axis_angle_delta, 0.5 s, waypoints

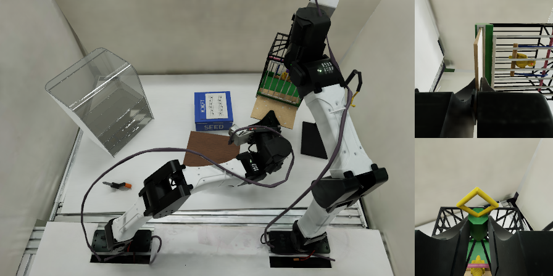R 500 -264 469, 92 -38 -10, -38 -92 -1, 22. L 366 -196 260, 100 8 -3, 3 -1 100, 2. Camera -80 2 882, 50 1 -87, 1 -100 -1

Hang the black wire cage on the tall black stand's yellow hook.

right gripper: 0.0
left position: 2.1 -0.7 -0.5; rotation: 0.19 0.16 -0.97 3.9; gripper: 0.0
